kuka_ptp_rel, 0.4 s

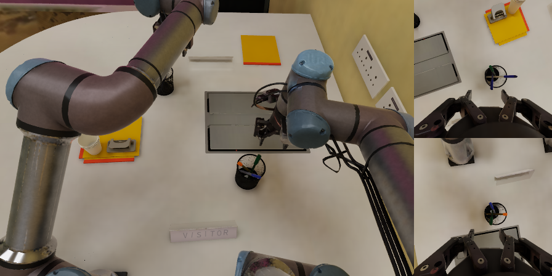R joints 78 -103 123 -110 -88 -1, 391 -216 191, 1 3 -100, 18 98 3, 66. L joints 67 -41 42 -90 -88 -2, 801 99 187, 1 3 -100, 34 94 3, 77. Camera -10 5 857, 53 -3 -85, -2 -100 3

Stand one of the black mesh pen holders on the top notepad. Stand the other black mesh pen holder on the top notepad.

R: PTP_REL {A1 -0.01, A2 -2.29, A3 8.05, A4 -5.46, A5 -0.09, A6 -0.11}
R: GRIP(26.0)
L: PTP_REL {A1 0.07, A2 -3.01, A3 11.22, A4 -7.85, A5 -0.11, A6 -8.31}
L: GRIP(28.4)
